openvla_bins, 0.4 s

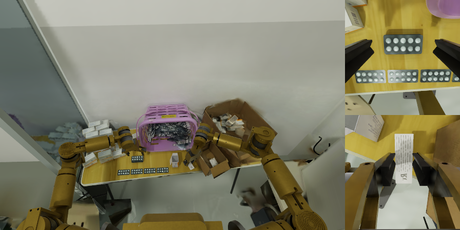R 113 324 1247, -6 51 86, 88 -38 29, 28. L -254 277 1292, 1 52 85, 100 -5 2, 89. Camera 1234, -1 -65 -76

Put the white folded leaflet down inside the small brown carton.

128 122 121 128 128 128 73 128 128 128 128 128 128 255
